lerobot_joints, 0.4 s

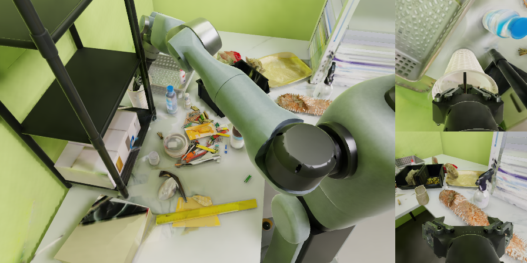R joints -117 71 69 135 26 -29 -31, 300 -321 128, 78 24 -57, 27 -96 -4, 103. L joints 145 74 -49 -27 -43 8 69, 660 471 102, -3 45 -89, -100 -6 0, 6. Camera -179 441 875, 58 -17 -80, -28 -96 0
{"right_j1.pos": -117.2, "right_j2.pos": 71.1, "right_j3.pos": 68.9, "right_j4.pos": 135.0, "right_j5.pos": 26.5, "right_j6.pos": -28.5, "right_j7.pos": -30.7, "right_grip.pos": 100, "left_j1.pos": 145.2, "left_j2.pos": 74.1, "left_j3.pos": -48.6, "left_j4.pos": -27.0, "left_j5.pos": -42.7, "left_j6.pos": 8.0, "left_j7.pos": 69.3, "left_grip.pos": 6}

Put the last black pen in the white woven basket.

{"right_j1.pos": -117.2, "right_j2.pos": 71.1, "right_j3.pos": 68.9, "right_j4.pos": 135.0, "right_j5.pos": 26.5, "right_j6.pos": -28.5, "right_j7.pos": -30.7, "right_grip.pos": 100, "left_j1.pos": 146.3, "left_j2.pos": 74.3, "left_j3.pos": -48.7, "left_j4.pos": -25.9, "left_j5.pos": -42.8, "left_j6.pos": 7.7, "left_j7.pos": 69.1, "left_grip.pos": 0}
